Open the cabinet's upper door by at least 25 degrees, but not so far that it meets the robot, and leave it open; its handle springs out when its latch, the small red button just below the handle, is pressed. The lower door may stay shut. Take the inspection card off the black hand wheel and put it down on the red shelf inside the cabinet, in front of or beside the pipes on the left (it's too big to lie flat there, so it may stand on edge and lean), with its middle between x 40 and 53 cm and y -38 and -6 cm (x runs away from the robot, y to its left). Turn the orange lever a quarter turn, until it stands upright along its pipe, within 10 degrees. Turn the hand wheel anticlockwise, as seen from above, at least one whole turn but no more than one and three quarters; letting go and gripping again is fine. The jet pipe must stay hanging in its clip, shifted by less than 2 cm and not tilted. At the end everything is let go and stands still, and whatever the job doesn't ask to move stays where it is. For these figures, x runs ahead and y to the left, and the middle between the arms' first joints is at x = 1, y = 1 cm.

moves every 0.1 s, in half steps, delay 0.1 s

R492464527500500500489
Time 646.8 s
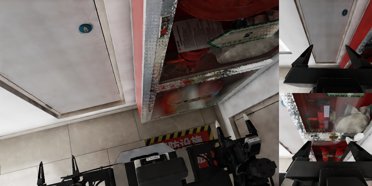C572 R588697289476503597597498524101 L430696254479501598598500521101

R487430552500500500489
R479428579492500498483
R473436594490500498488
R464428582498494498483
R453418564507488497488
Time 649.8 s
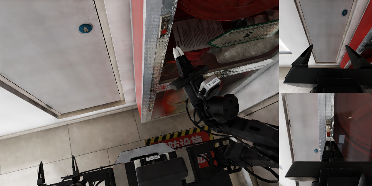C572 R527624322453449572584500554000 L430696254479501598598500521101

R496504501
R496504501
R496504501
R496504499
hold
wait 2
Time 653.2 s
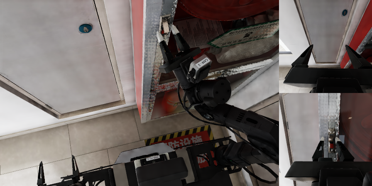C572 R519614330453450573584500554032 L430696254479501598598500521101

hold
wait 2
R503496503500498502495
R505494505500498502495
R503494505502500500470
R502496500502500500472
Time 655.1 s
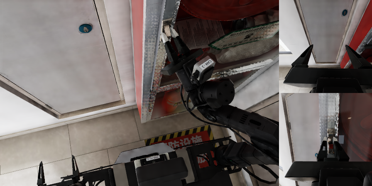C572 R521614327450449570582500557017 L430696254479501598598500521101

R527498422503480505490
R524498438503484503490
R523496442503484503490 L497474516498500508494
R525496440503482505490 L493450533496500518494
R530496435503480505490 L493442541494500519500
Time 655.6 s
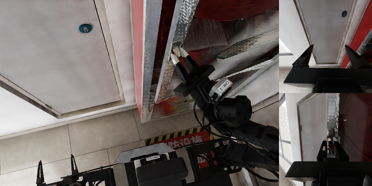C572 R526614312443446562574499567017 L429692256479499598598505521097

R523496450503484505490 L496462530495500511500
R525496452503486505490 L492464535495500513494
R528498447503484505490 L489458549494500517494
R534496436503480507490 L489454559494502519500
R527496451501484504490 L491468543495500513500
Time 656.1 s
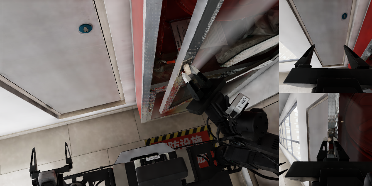C572 R531614300437444554566499575017 L428681266480500598596520520090

R529496453501486504490 L503468542496504509491
R532498448503484505490 L522460548499514512491
R538496439503482507490 L539456558497522514495
R528496455503486505490 L522472540498514510500
R527496459503486505490 L528472541500514510491
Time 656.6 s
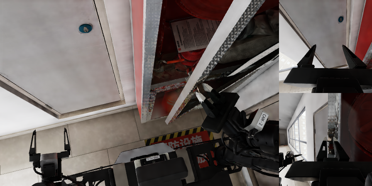C572 R538614289433442546557499582017 L431672277487500599594531512081

R530496457501486504490 L531470548499512512492
R535496450501484506490 L545466559497518512500
R527496461503486507490 L530476541498514508500
R526496467503488505490 L532480540500512508492
R528496465501488504490 L543478546502512511492
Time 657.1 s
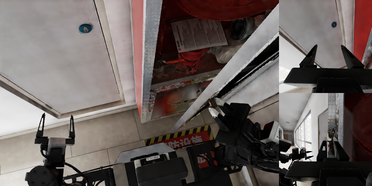C572 R544614281430440539550499587017 L438666288498501600592540501072

R531498460501486504490 L556478555499516512500
R525496469501488504490 L539486537500512508500
R522496474501488504490 L539488535500512508493
R522498476501490504490 L551488540502514511493
R524498473501490504490 L561488548502516511500
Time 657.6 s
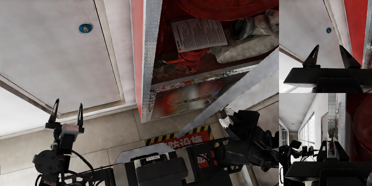C572 R548614275428439534544499590017 L448662297509500600587548492061

R519498478501490504490 L544494534500510508500
R514498483501492504490 L547496531501510506493
R514498485499492504490 L558494533502512509493
R516498481499492504490 L569498540502514511500
R514498485501492504490 L549500527501510506500
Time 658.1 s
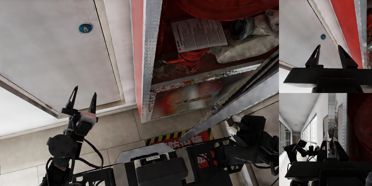C572 R552614271428438531540500592017 L461660306519500598582555484053

R511496488501492504490 L552502524501510506493
R506498491 L562500526504510509493
R508498492 L573504530504514511500
R506498493 L553506520501510506500
R505498495500496502514 L554506516501510504494
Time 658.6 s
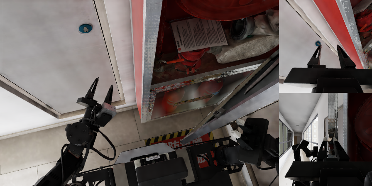C572 R553614269427438529538500593017 L475661313528500596576561478046

R503496497 L566506516503510507494
R503496497500498502496 L575512520502512509500
R502500498500500502489 L554510514503510507500
R500502500500498502508 L554510508503508507494
R498502500500500498514 L566514506503510507494
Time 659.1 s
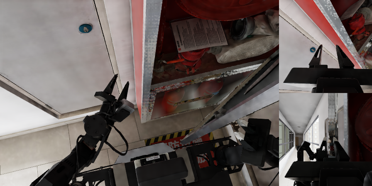C572 R554612268428436527535501594021 L489663316535500594571565473039

R499502504500504498508 L580518507502514509500
L556516506503508507500
L553510510503504505500
L565510512504504509500
R500498500 L575514512504506509500
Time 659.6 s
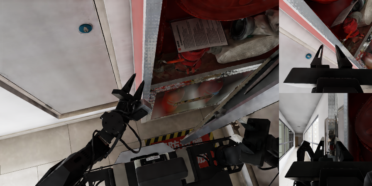C572 R554613268428437528536500593031 L503665318541500591565570471035

R507486495503498507500 L573516520504500511493
R512476490505496513500 L572514528505496513493
R514474491505498515500 L564510524504496509500
R511474488505496513500 L564508526504494509500
R510472484505490513500 L561506530504492511500
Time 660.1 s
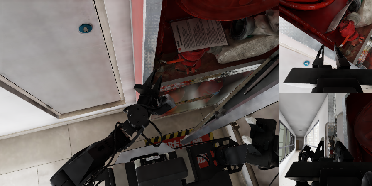C572 R557608267434429525534501594031 L519668324539500592559577475028

R509472486505490513500 L560508527504494511500
R508482493502496509500 L537506516503496507500
R502488492501494504500 L530502513501496504500
R501488488501490504500 L528502514501496504500
R502488490501490504500 L530502513503496505500
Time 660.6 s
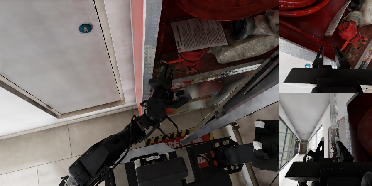C572 R559603264438424518527500596031 L529669329534500594555582480028

R500490490501490504500 L526506512501496506500
R501492494 L523506507
R499494494502496502500 L519502506502498502500
R501494494500494502500 L517502506
R501494496500496502500 L517506506501498504500
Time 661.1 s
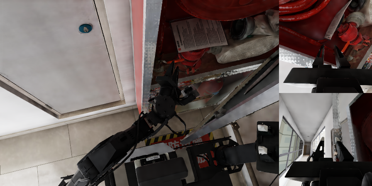C572 R559602261439422513521500598031 L534669332531500595553583483028

R501492494502494502500 L515504505
R499494496 L514504503
L508502502
L504502499
hold
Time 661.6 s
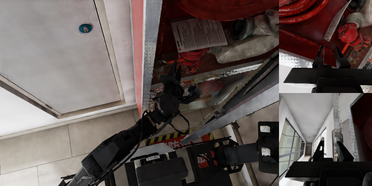C572 R560600261440421511518500598031 L536669333530500595552584484028

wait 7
L504502511503492515500
L506502522506484528500
L511504525506482530500
L513504523506482530500
L513500523506484530506
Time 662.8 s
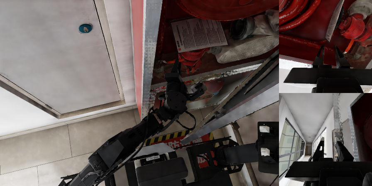C572 R559600261440421510518500598031 L537670337519501598535593492028

L513500525504484528506
L510500531504486521500
L511500535504490517500
L506500540502494509495
L499500541502498500495
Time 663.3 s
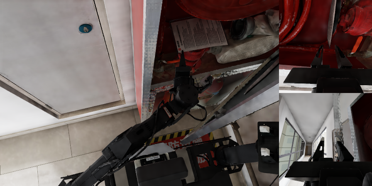C572 R559600261440421510518500598031 L540671343507501600514599498033

L492496537
L494496527500498498491
L496498520500500500491
L495498511500500500475
L494498507500500498479
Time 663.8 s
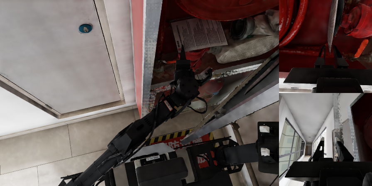C572 R559600261440421510518500598031 L541671349507500600514599499014

L495498505500500498493
L495498505
L495496505
L495496503
L496486489
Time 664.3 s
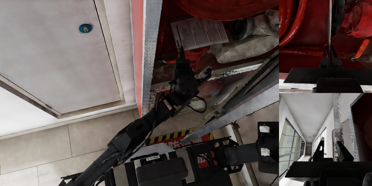C572 R559600261440421510518500598031 L540671350507500600514599499002

L497476477
L496478479
L501484486
L504496493
L505500495
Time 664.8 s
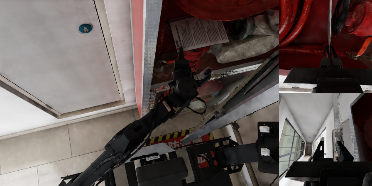C572 R559600261440421510518500598031 L539668348506500600514599499002

L505498495
L505500495
L503498497
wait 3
L489498473500512500499
L479496444502524500499
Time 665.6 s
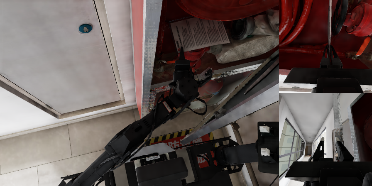C572 R559600261440421510518500598031 L539668346508500600514599499002

L472488439502524500499
L467488436501524504499
L463494435499524512499
L471496455500516510499
L469490456501514515499
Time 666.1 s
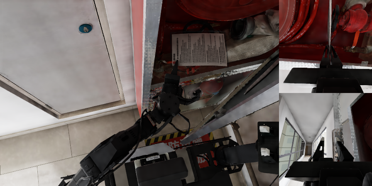C572 R559600261440421510518500598031 L533667332528501596509600497002

L466492450501518525499
L460490448500518529499
L459486454499516531499
L461492465501512533499
L467496472501510533499
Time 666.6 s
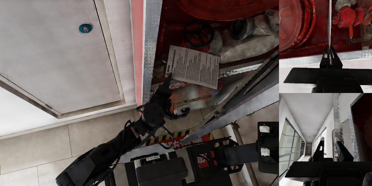C572 R559600261440421510518500598031 L527665320541509591485599498002

L474498480501508535499
L477498485501508535499
L480498489503508533499
L481494494503506533499
L484494497503504533499
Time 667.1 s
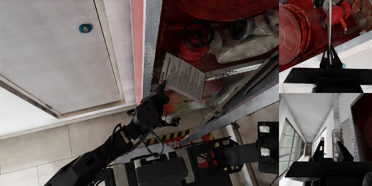C572 R559600261440421510518500598031 L522667315543522587453588501002

L486494497503506533499
L488496499503506533499
L487496501503504533499
L489500502503502535499
L493504503503502535499
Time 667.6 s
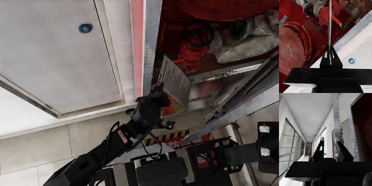C572 R559600261440421510518500598031 L519667314539534586427568506002

L497510503501502535499
L502514502500502537499
L503518503498502536499
L505520503499502534499
L507524506498500536499
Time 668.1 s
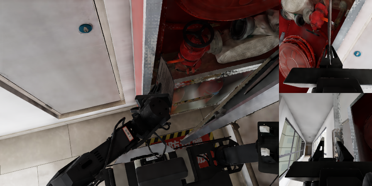C572 R559600261440421510518500598031 L518670315527544586409541508002

L508528508498498536499
L512530513499494533499
L511530515498492530499
L511528523497484524499
L510524531498478518499
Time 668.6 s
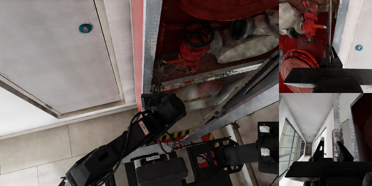C572 R559600261440421510518500598031 L519676317507551586401512501002

L509526543504474511499
L507526551508474508499
L502530558517480508499
L497530563525484507499
L486532564525488509499
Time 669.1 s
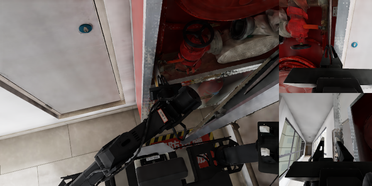C572 R559600261440421510518500598031 L521682328486542590402504482002

L484532562525492509499
L483534560523492509499
L483532551519492508499
L486526538513494505499
L489522524507496504499
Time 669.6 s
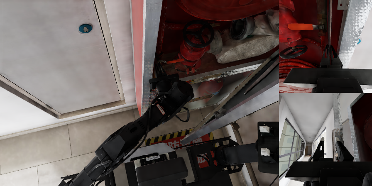C572 R559600261440421510518500598031 L519687342478521595403501477002

L490518518505498503499
L491522512
L492526508
L490526508
L490516506
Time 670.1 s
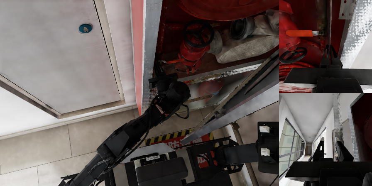C572 R559600261440421510518500598031 L518691344477518596403501477002

L493514505
L493514505
L493520505
L493522505
L493516505
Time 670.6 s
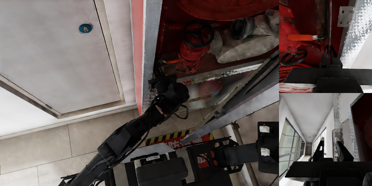C572 R559600261440421510518500598031 L518694344477518596403501476002

L493508505
L493504505
L495502505
L495502505
L495502503
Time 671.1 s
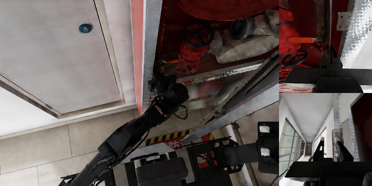C572 R559600261440421510518500598031 L518696345477518596403501476002

L496502501
hold
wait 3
L504500501500500500514
L506500499500500500507
L507500497500500500506
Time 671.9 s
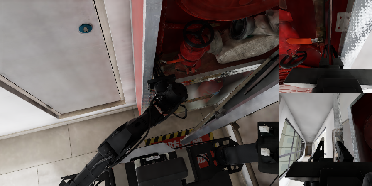C572 R559600261440421510518500598031 L517696345476518596403500476008

L507502497
L518502475500502500506
L527504453
L538508455504508493500
L548508467505514487500
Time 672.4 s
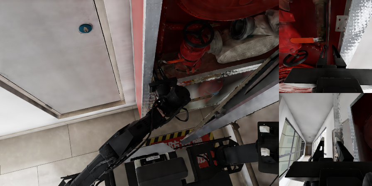C572 R559600261440421510518500598031 L520697341476517596403501476015

L546514487509520479494
L549520498512524474494
L548526506512524472500
L550534513510524473500
L547534520510522473500
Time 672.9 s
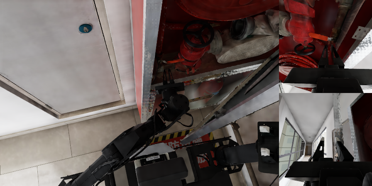C572 R559600261440421510518500598031 L531699341497510599403524494008

L545534528508520471500
L539528535508518471492
L537524539508516471492
L523512546505510477500
L511504552502504482500
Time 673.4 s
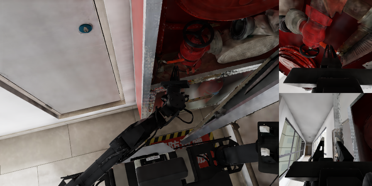C572 R559600261440421510518500598031 L541705349514501599412546512000

L508484541499500475500
L509470524497500469500
L510462508495500466500
L508450502496498462500
L502436498499496459500
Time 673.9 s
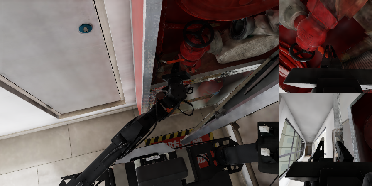C572 R559600261440421510518500598031 L542705356514504599425565509000

L499424496503496456500
L491414496506494454500
L485406495504494452500
L479410495504492454500
L471416494505492456500
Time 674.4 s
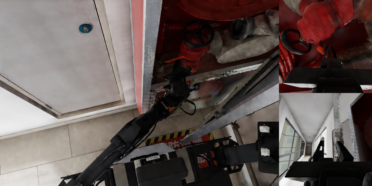C572 R559600261440421510518500598031 L542698355513505599450587503000

L466428495503492456500
L462434496503492456500
L457440499505490460500
L455448500503490466500
L459456501502490472500
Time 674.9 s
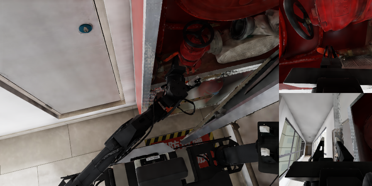C572 R559600261440421510518500598031 L537689353511503599481598499000

L467466503503492484500
L471470504505492489500
L468470505505492487500
L464472505503492486500
L464472505503492486500
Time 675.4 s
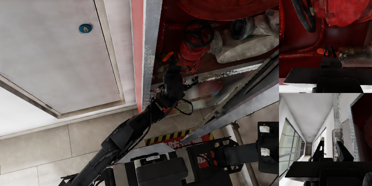C572 R559600261440421510518500598031 L534687352509502600492600499000

L464472505503492486500
L470476506503494488500
L474478507504494493500
L478480507503494495500
L478480507503494497500
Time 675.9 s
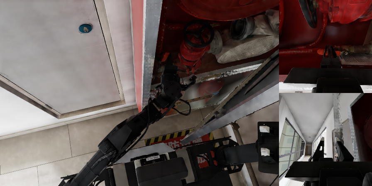C572 R559600261440421510518500598031 L531686351509502600498600498000

L480480508503494497500
L480480508503494497500
L482484508503494497500
L486490507
L493496505
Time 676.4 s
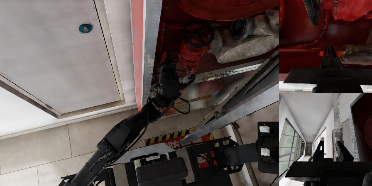C572 R559600261440421510518500598031 L529684352507501600499600499000

L495500503
L496500501
L496500501
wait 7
L516490499504512499514
L538478496506526499509
L552478489508536500511
L566482480508542500505
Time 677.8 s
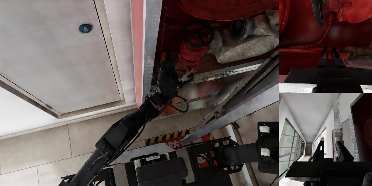C572 R559600261440421510518500598031 L530679353515496599502600504011

L573492473506544501511
L576504471503544503508
L574506471506544501512
L574506469506544501509
L573512473506542501511
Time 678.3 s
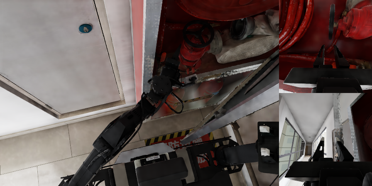C572 R559600261440421510518500598031 L540673352543487589507599511028

L573512475504540501507
L567516484502532502500
L561518491500526502500
L555520490499522504500
L552524489499518504500
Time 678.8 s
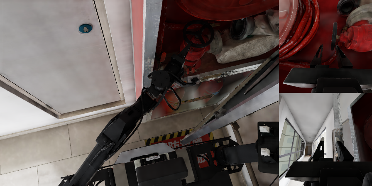C572 R559600261440421510518500598031 L548670353559481578512598515036

L550522486499516504500
L548524486497516503500
L548522486497518503500
L548522486497518505500
L545524483497514505500
